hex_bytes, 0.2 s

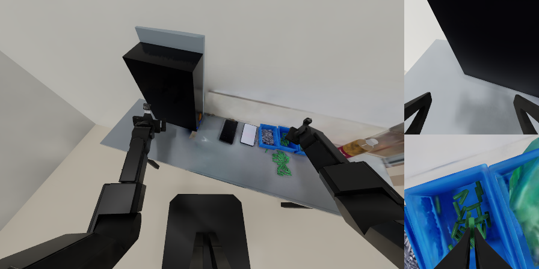R 502 613 332, 16 91 37, 84 7 -53, 5. L -259 509 390, -13 53 84, 98 18 4, 99. Base. Camera 655, 0 86 51, 100 0 0

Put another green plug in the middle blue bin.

7F47F68068007FD7F6FFF80080080080080080002C800800800
